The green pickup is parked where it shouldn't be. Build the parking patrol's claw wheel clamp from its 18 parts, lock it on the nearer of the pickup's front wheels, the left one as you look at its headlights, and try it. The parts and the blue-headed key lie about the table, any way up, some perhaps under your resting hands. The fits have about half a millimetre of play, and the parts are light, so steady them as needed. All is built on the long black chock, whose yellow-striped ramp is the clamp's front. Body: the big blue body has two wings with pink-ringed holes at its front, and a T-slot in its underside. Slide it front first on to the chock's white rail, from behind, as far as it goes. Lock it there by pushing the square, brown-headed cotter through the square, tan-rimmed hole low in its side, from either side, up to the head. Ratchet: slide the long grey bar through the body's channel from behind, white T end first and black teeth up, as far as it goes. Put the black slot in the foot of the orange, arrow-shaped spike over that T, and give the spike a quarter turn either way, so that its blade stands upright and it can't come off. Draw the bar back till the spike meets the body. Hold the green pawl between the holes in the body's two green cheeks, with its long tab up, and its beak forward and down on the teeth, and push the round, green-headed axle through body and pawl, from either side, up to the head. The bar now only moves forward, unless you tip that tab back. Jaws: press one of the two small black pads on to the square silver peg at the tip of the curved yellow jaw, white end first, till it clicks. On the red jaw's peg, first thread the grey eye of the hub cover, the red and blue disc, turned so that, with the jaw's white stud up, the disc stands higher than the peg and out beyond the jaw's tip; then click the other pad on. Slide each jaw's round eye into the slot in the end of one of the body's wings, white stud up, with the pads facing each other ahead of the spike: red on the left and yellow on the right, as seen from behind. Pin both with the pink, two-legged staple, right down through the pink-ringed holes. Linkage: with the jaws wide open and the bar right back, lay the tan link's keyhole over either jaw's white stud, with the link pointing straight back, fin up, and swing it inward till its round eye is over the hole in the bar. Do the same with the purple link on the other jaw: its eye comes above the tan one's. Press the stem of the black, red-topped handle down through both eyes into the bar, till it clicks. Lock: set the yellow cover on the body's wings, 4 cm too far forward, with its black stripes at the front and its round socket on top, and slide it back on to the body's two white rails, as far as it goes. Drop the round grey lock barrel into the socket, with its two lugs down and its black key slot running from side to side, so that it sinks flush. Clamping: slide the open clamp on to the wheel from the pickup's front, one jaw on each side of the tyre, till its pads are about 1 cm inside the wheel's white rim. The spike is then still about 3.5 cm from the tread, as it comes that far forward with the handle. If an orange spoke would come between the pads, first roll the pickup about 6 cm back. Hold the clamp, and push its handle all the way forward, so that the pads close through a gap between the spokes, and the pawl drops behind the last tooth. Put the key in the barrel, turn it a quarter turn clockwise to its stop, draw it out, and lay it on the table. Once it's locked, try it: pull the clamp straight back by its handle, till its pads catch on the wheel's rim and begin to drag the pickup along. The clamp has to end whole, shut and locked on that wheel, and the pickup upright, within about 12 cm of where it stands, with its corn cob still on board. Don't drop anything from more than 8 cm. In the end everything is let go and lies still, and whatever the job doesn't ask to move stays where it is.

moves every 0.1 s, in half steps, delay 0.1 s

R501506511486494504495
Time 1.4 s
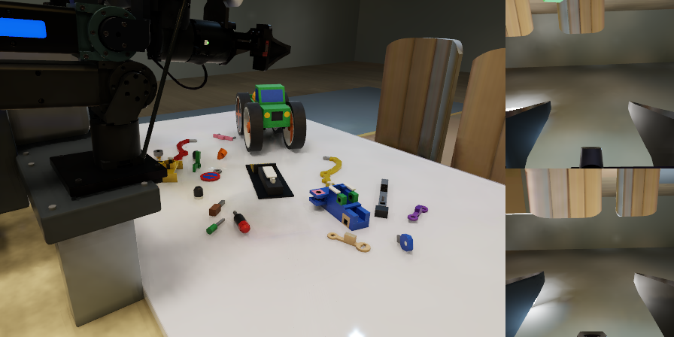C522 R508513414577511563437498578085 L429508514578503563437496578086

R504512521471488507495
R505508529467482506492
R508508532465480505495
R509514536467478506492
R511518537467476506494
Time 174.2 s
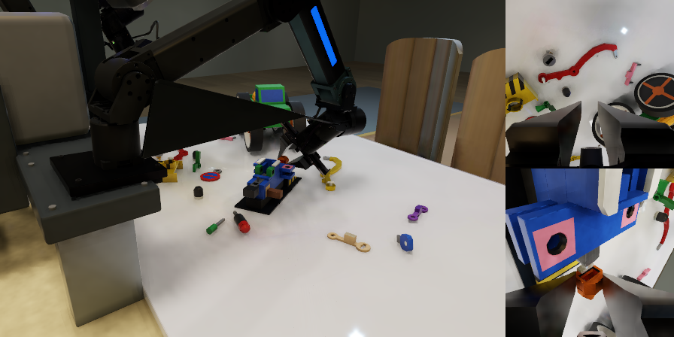C522 R517585472448567553437428529024 L424544518533590527528463589018

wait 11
R500502497
R498502496
R498502496
R497502497
R497500497
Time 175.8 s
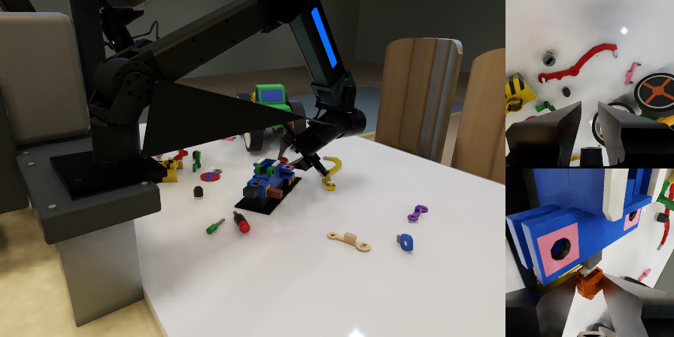C522 R517586472448567553437428529024 L424544518533590527528463589018

hold
hold
hold
hold
hold
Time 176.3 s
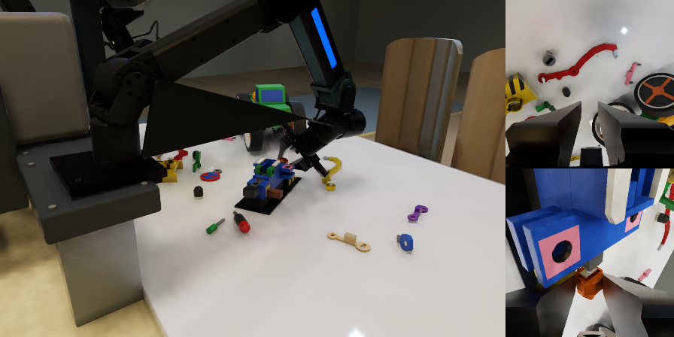C522 R517586472448567554437428529024 L424544518533590527528463589018

R498498496
R498498493
R498500493
R498500496
R498502496
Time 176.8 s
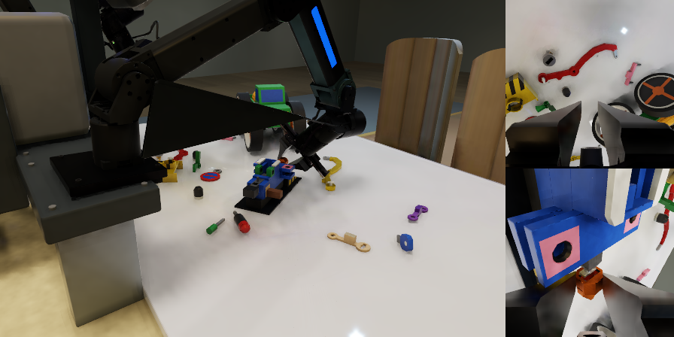C522 R517586472449566554436428528024 L424544518533590527528463589018

R498502496
R498502496
R498502496
R498502496
R498502496
R498500496
R498502496
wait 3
R496502492
R494502488
R496502492
hold
hold
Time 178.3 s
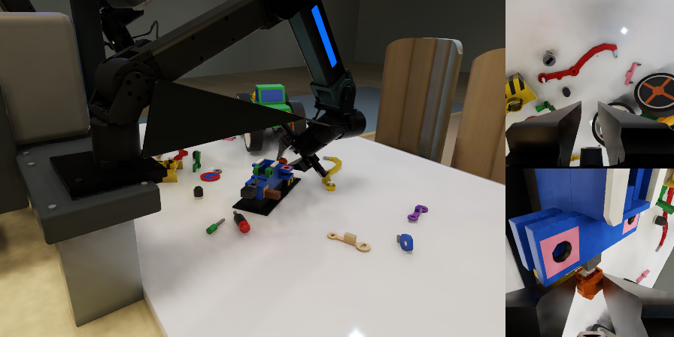C522 R517586470448566554437428529024 L424544518533590527528463589018

hold
R500502503500502500490
R502500507501504498490
R502500507
R502500504
R500500503
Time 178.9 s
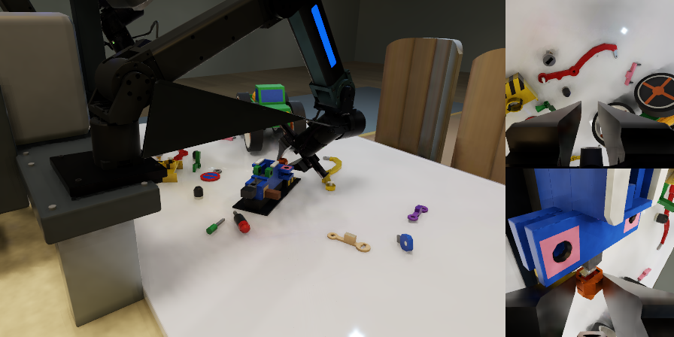C522 R517586470449567555437428529024 L424544518533590527528463589018

R499500504
R499500504
R499498504
R499498504
R500500503
R500500503
R499500504
R499498504
R499498504
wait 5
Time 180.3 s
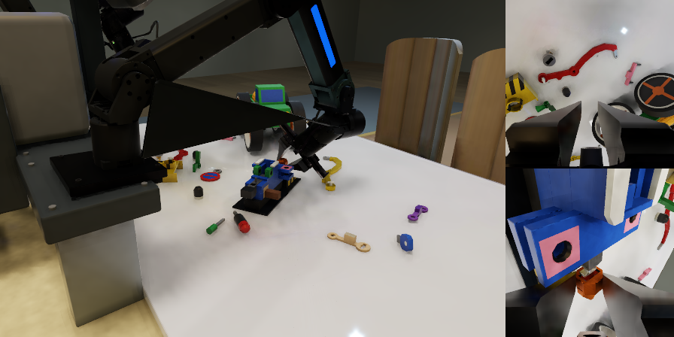C522 R517586471449567555437428530024 L424544518533590527528463589018

hold
hold
hold
hold
hold
R501500498
R503498497
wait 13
R497500497
R497500495
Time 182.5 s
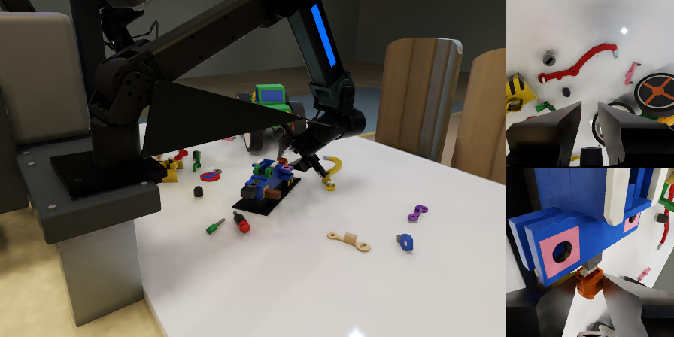C522 R517586470450567555437428529024 L424544518533590527528463589018

R498502496
R498502496
R497504497
R498504496
R498504496
R498504499
R497504497
R498504499
R500504497
R497504497
R497504497
R500504497
R498504499
R497504497
R498504496
R497504497
R500504497
R498504499
R497504497
R498504496
R497504497
R498504499
R498504496
R498504496
R497504497
R497504497
R497504497
R498504499
R498504496
R498504496
R498504499
R495504493
R494504488
R495504491
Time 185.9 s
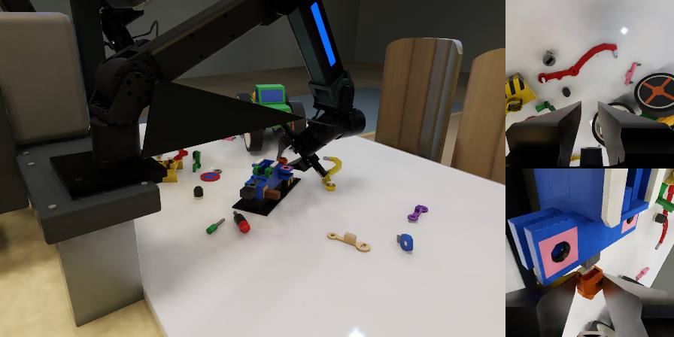C522 R517585470450566556437428528024 L424544518533590527528463589018

R498506493
R497506495
R497506495
R498506496
R498506496
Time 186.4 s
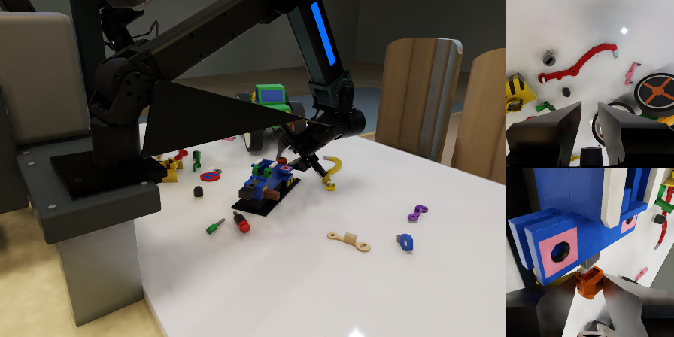C522 R516585469450566556437428528024 L424544518533590527528463589018

R497506495
R497506495
R497506495
R498506496
R497506495
R497506495
R498506496
R500506500494500501490
R499506504494500501490
R499506504
R502506504
R503506503
R503506503
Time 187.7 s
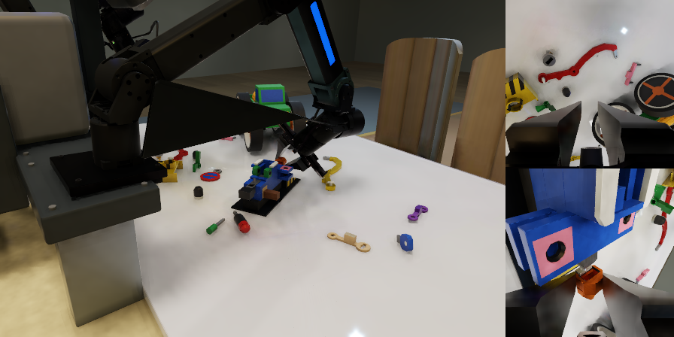C522 R516585470449567554438428530024 L424544518533590527528463589018

R503506503
R503506503
R503506503
R502504501
hold
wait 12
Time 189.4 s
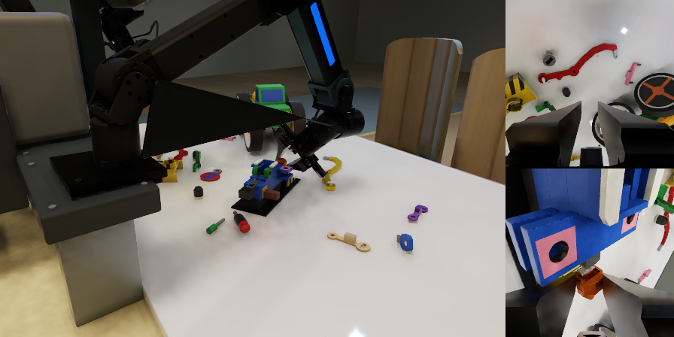C522 R516586470449567554437428530024 L424544518533590527528463589018

R498500499
R497500497
hold
R497498497
R497498497
R497498497
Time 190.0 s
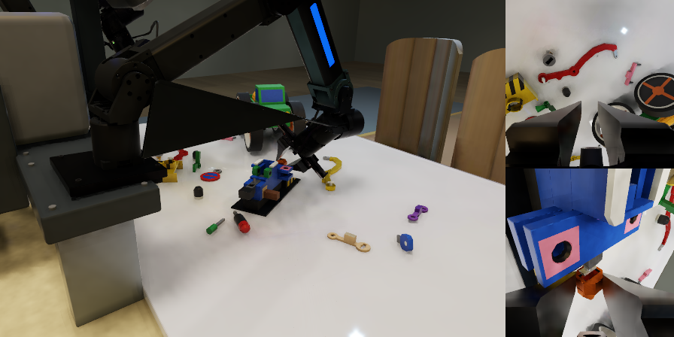C522 R516586470450567555436429530024 L424544518533590527528463589018

R497498497
R497498497
R497498497
R497498497
R497498497
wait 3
R498500496
R497500495
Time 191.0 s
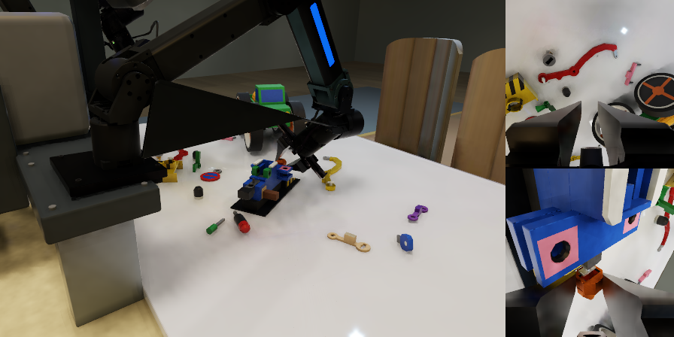C522 R516586469449567554437428530024 L424544518533590527528463589018

R498500496
hold
hold
hold
hold
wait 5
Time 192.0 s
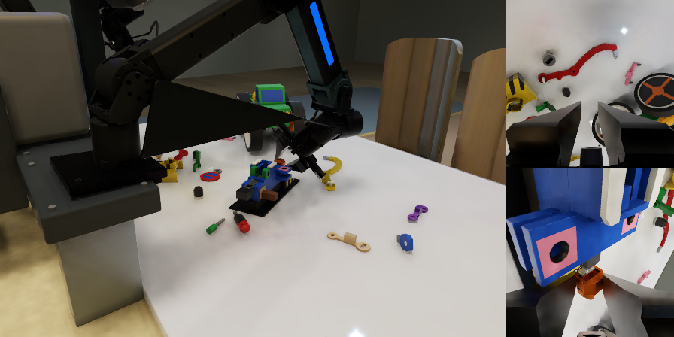C522 R515586469449567554437428530024 L424544518533590527528463589018

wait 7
R500500497
R498500493
R498500493
R497500495
R495500496
R495500496
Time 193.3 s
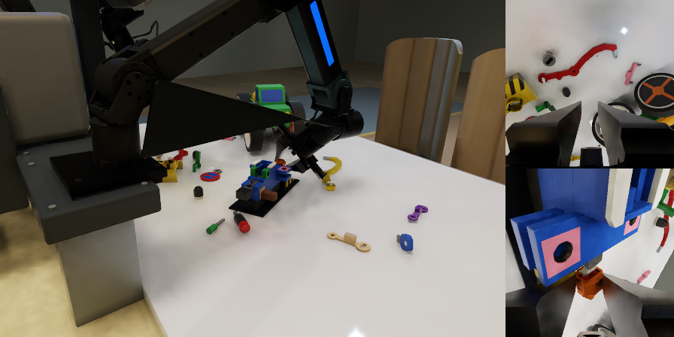C522 R515586468450567555436429529024 L424544518533590527528463589018

R497500495
R497500495
R495500496
R495500496
R495500496
R495500496
R495500496
R497500495
R497500495
R498500499497502503490
R500500503497504503490
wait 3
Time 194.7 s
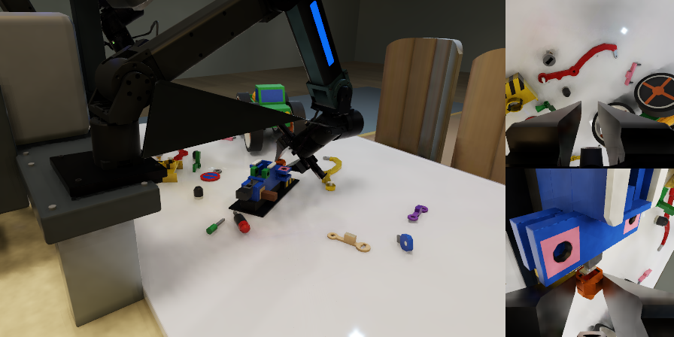C522 R516586468450567555437428531024 L424544518533590527528463589018

hold
R500498500
R500498497
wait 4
R495498496
R495500493
R498500496
hold
hold
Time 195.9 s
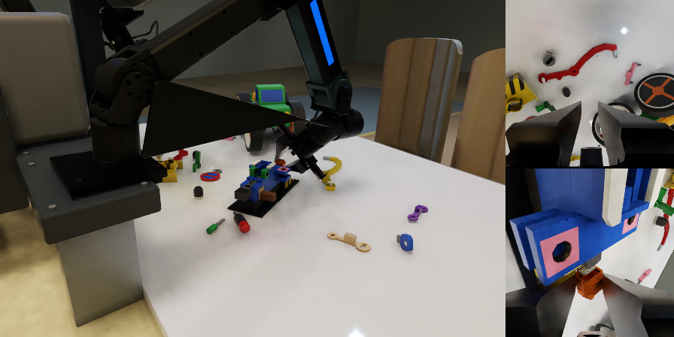C522 R515586468450567555438428531024 L424544518533590527528463589018

hold
R497500495
R495500491
R495500493
hold
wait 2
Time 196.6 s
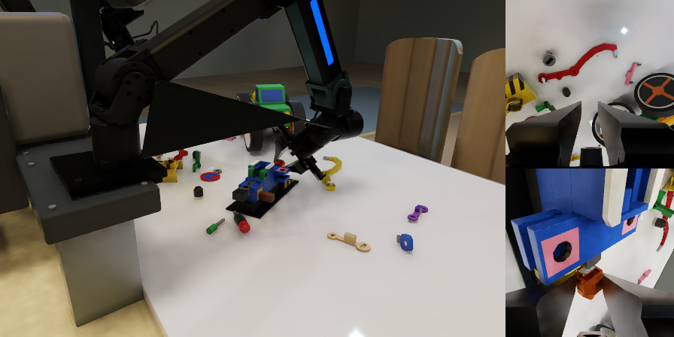C522 R515585466450567555438428531024 L424544518533590527528463589018

R499502502501504498490
R501502506501506498490
R501502506
R499502504
R497502503
hold
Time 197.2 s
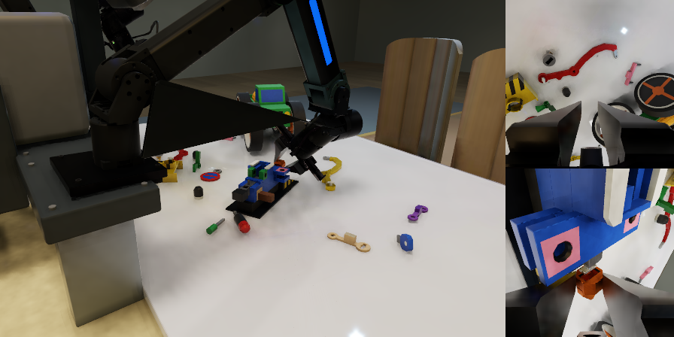C522 R515586467452567557438428533024 L424544518533590527528463589018

hold
hold
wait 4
R497498500
R495498496
R497500497
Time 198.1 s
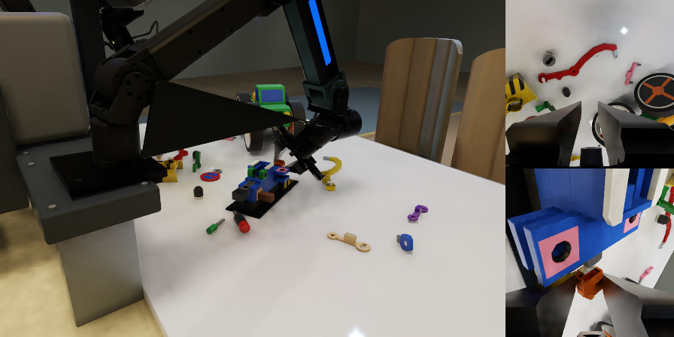C522 R515586467453567557438429532024 L424544518533590527528463589018

R497500497
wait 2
R497498495
R495500493
R497500495
R498500496
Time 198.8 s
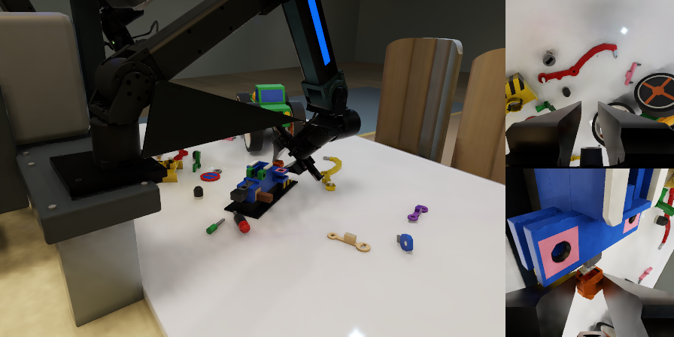C522 R514586466453567557438429532024 L424544518533590527528463589018

hold
hold
hold
hold
hold
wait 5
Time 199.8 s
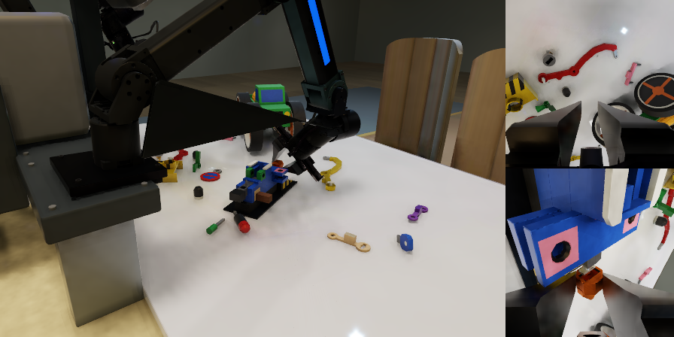C522 R514586466452567557438428533024 L424544518533590527528463589018

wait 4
R499500494
R496500492
R498500493
hold
hold
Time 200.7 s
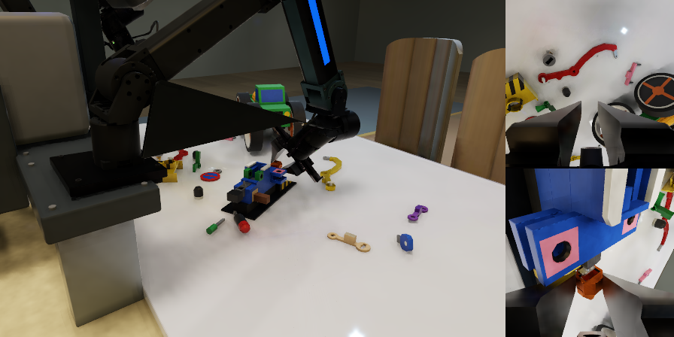C522 R513586465452567557439428533024 L424544518533590527528463589018

R503500503
R503500503
R503500503
R503500503
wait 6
R500500503503504500490
R500500503503506500490
hold
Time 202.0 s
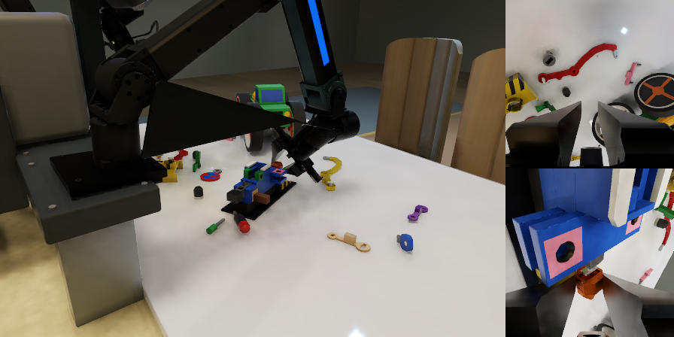C522 R513586465453567558438429533024 L424544518533590527528463589018

R497498500
R497496500
R497496500
R496496499
R496496499
R496496499
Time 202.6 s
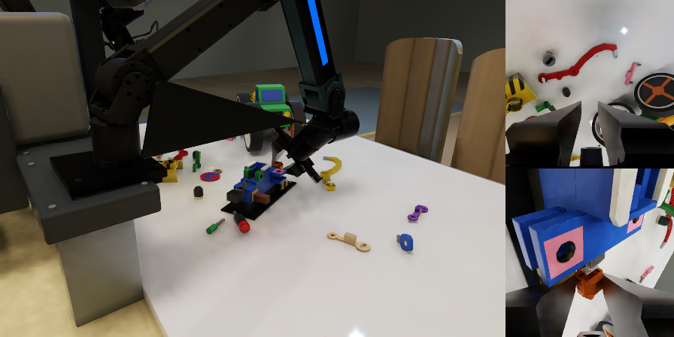C522 R514586465455567558438429534024 L424544518533590527528463589018

R496496499
R496496499
R497498500
hold
R497498500
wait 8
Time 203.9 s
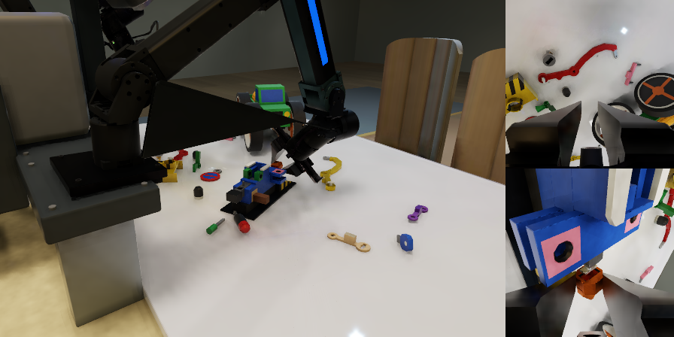C522 R513586465454567558439428534024 L424544518533590527528463589018

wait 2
R502478510
R506454518
R489456540499488494490
R470472556500478487490
R462490547497478487490
R460500540494478485490
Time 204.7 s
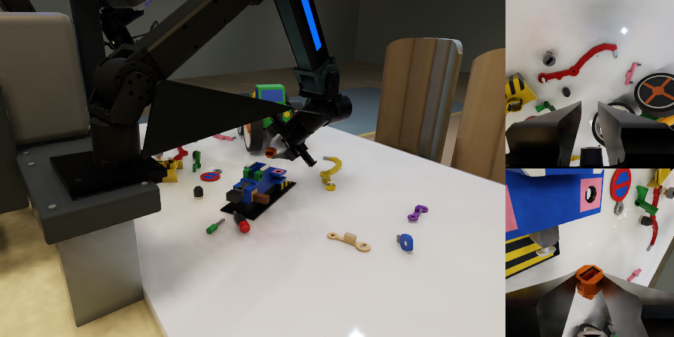C522 R508579472449567554436429530024 L424544518533590527528463589018

R462504541495476483490
R460506540497476482490
R451510538498476483490
R451514538497476482490
R457514537498476483490
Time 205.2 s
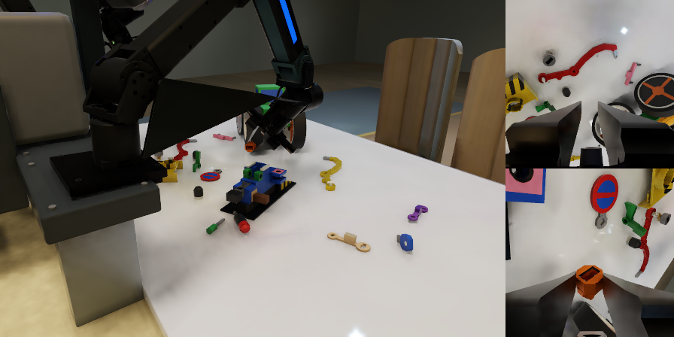C522 R496579481446574541426435519024 L424544518533590527528463589018

R467532528499482486490
R486546517499488489490
R496552512500492490490
R503538513503494490490
R504530514505496491490
